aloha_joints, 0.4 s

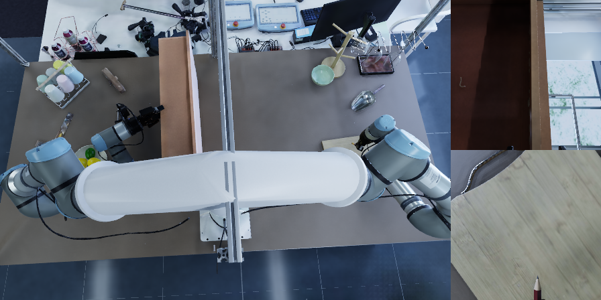R joints 63 -115 98 -49 128 156, 316 -753 72, -1 -1 -100, -86 52 0, 6. L joints -40 -91 -109 -199 -91 -116, 424 246 414, 47 -88 -2, 0 -2 100, 49. Camera -170 -5 1633, 31 -1 -95, -6 -100 0
[-0.691, -1.591, -1.907, -3.465, -1.594, -2.022, 0.55, 1.101, -2.002, 1.714, -0.860, 2.235, 2.730, 0.07]

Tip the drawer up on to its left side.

[-0.690, -1.560, -1.915, -3.488, -1.593, -2.021, 0.55, 1.101, -2.002, 1.714, -0.860, 2.235, 2.730, 0.00]
